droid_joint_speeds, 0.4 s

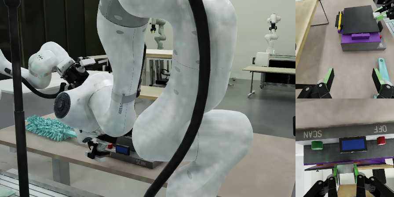R joints 33 -22 45 -161 -71 131 -40, 265 -85 97, 88 -5 -47, 6 100 1, 37. L joints -90 -66 80 -148 20 141 69, 415 179 148, -5 -78 -62, -100 7 0, 86. Camera -639 -652 458, 85 47 -22, 49 -87 0

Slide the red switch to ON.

[0.09, -0.14, -0.14, -0.02, 0.23, 0.12, -0.27, 0.40, 0.00, 0.00, 0.00, 0.00, 0.00, 0.00, 0.00, 0.00]
